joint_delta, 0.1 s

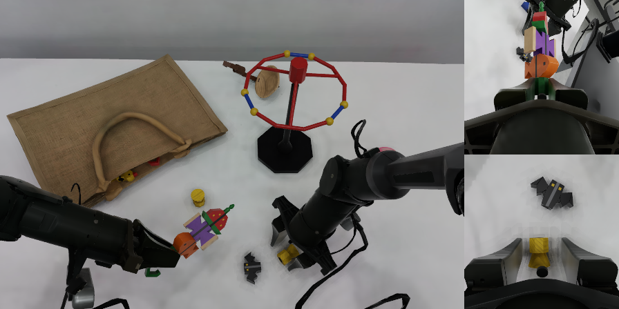R joints 24 121 -52 38 32 53, 231 -75 23, -15 31 -94, 83 56 5, 44. L joints -6 96 -27 -72 54 -83, 182 115 143, -6 -79 -61, -64 -44 63, 17. Camera 4 1 698, 54 4 -84, 3 -100 -2

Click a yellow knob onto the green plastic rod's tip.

R501507510521484478499 L500500500500500500483
